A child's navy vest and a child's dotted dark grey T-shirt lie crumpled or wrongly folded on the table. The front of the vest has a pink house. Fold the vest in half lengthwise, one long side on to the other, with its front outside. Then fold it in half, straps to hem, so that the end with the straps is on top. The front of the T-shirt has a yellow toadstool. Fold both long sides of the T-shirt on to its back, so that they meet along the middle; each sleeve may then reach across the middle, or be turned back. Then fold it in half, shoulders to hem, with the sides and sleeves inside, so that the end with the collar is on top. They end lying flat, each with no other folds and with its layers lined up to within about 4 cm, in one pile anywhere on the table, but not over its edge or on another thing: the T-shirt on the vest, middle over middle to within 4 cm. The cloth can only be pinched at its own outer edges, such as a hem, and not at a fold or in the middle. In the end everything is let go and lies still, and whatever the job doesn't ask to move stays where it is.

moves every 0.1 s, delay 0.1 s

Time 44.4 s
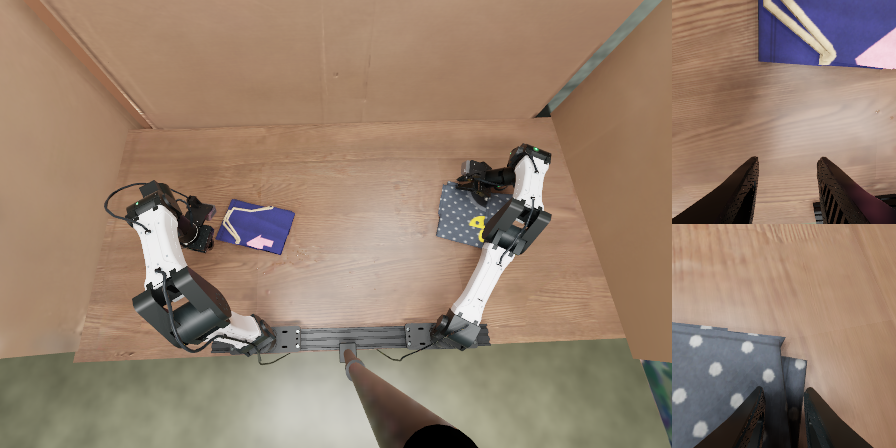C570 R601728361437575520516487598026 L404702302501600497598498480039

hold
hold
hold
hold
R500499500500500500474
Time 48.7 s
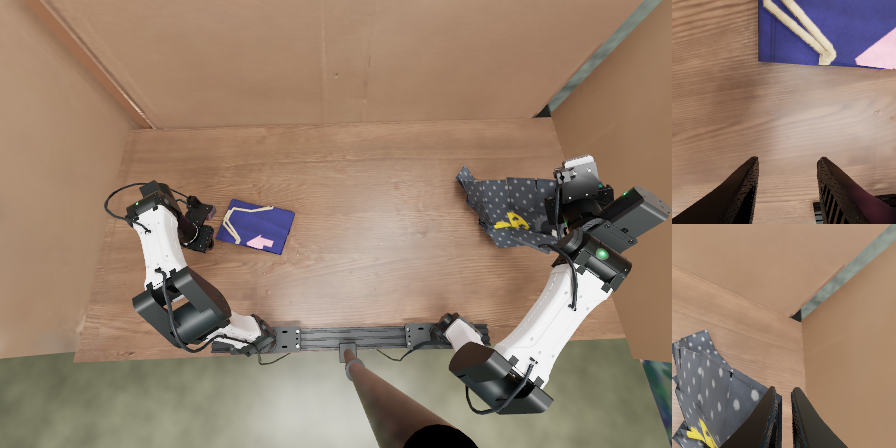C570 R622641323530543585581441501005 L404702302501600497598498480039

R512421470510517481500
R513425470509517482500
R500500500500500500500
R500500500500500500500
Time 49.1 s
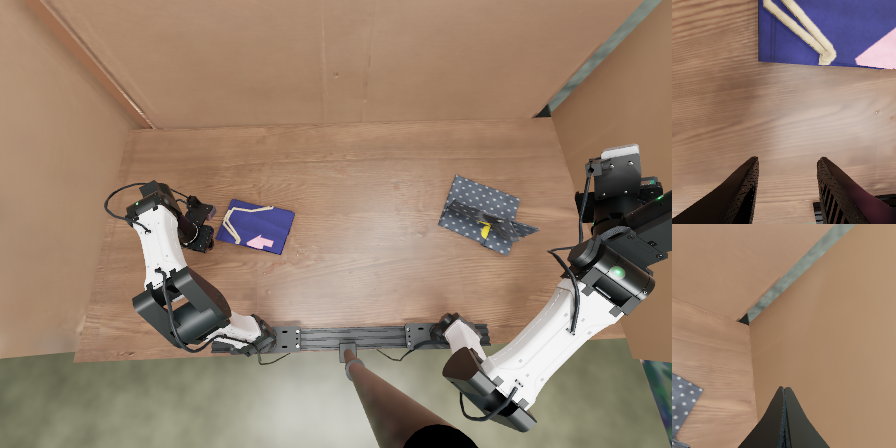C570 R626619315550527582568429482000 L404702302501600497598498480039

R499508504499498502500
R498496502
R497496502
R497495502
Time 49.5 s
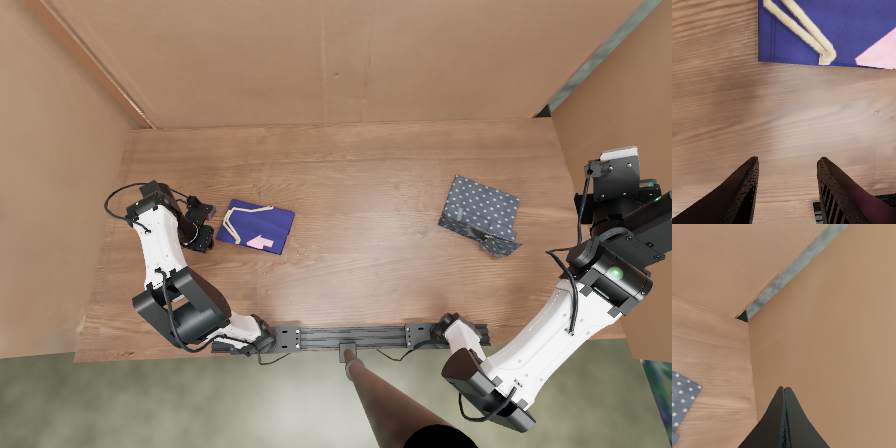C570 R627621315550528582568429483000 L404702302501600497598498480039

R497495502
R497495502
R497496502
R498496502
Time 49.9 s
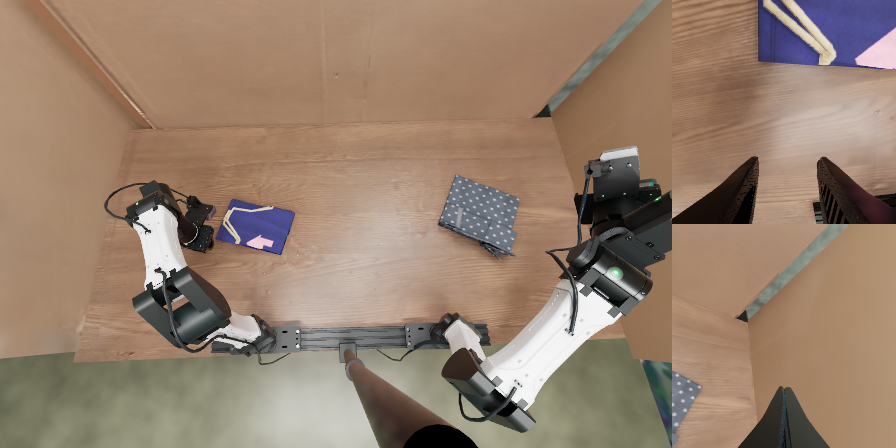C570 R627621315550528582568429483000 L404702302501600497598498480039

R498496501
R498496501
R498496501
R499498501
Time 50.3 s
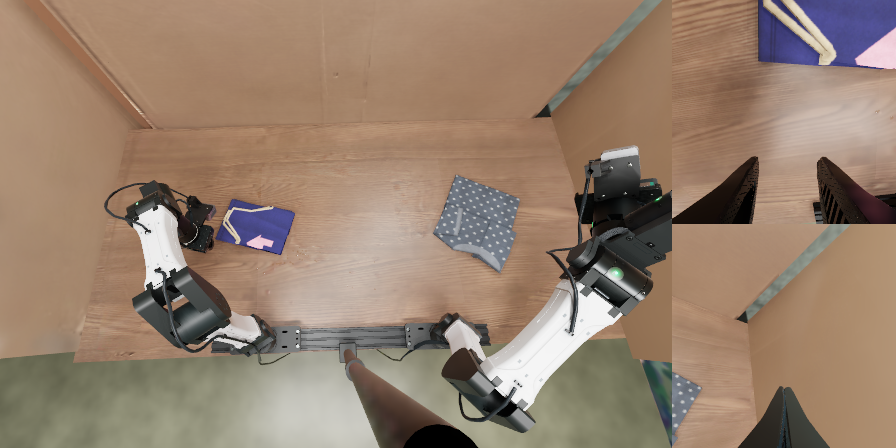C570 R627621315550528582568429482000 L404702302501600497598498480039

hold
hold
hold
hold
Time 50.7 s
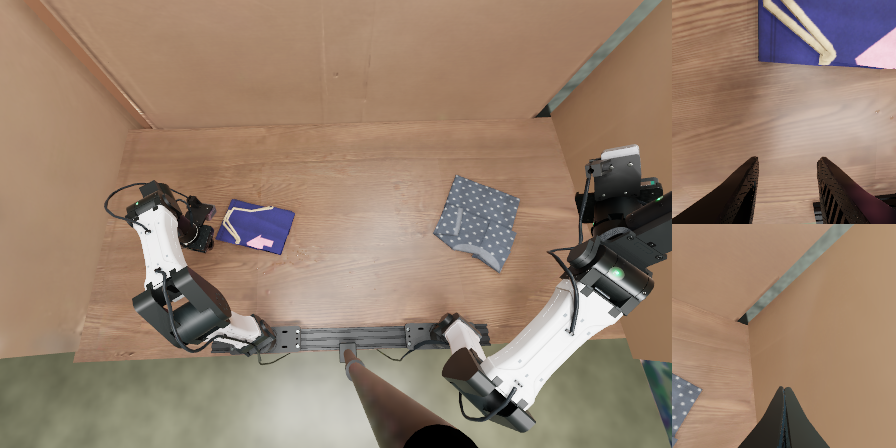C570 R626620316549527583568429483000 L404702302501600497598498480039

hold
R495514500497497503536
R489529500494493505536
R485541500493490507522
R487539500493492507500
R485541499493491507500
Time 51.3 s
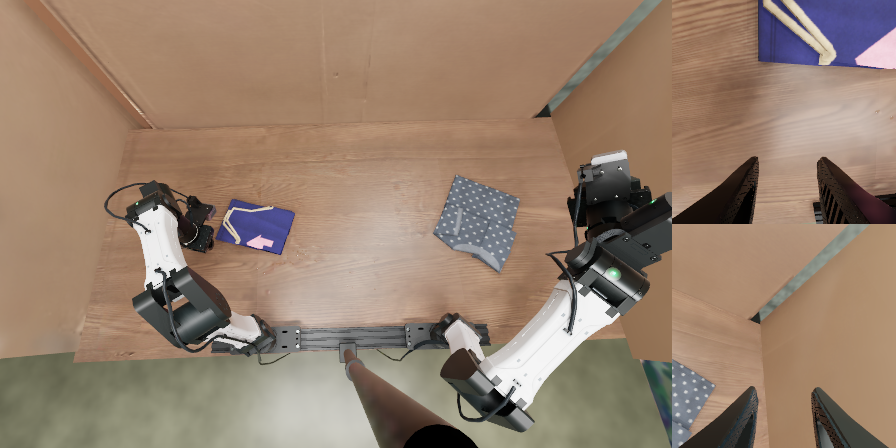C570 R624626316543533584572432490036 L404702302501600497598498480039

R483544499493490508500
R481551498492488509500
R484541499493490507500
R483541499493490507500
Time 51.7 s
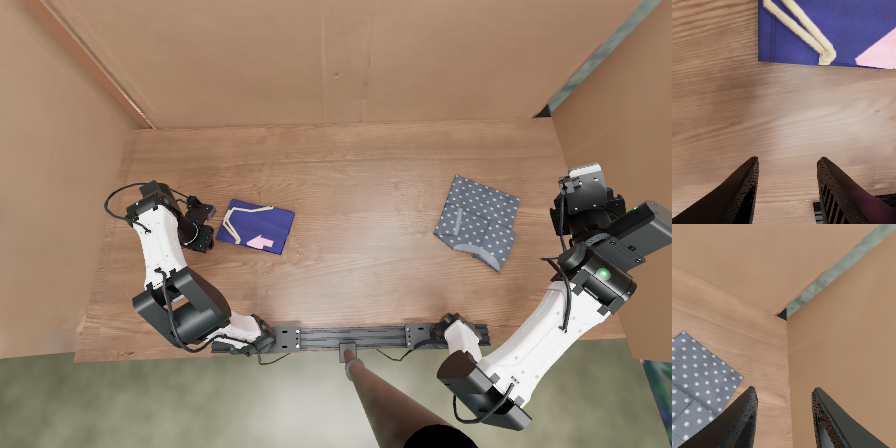C570 R620638316532542585578437501036 L404702302501600497598498480039

R481543498493489507500
R479551497492488509500
R483541498494490507500
R482540498494490507500
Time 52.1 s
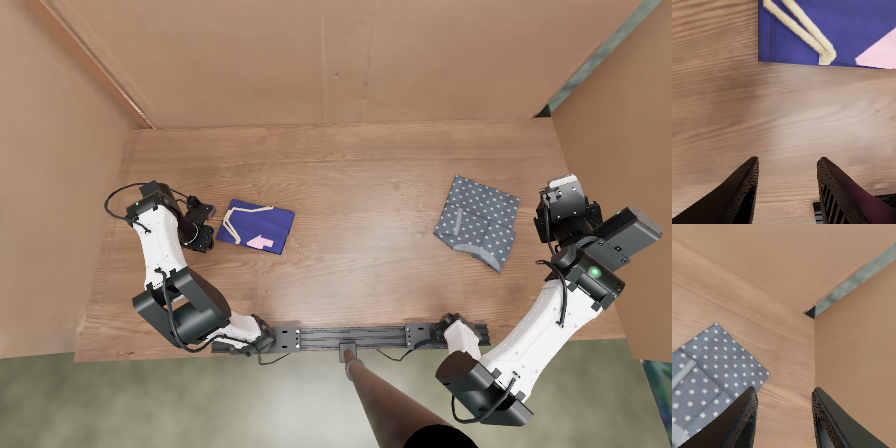C570 R615650316520550584581443514036 L404702302501600497598498480039

R481543497493489508500
R479550497492488509500
R483541497493490507500
R483543498493490508500
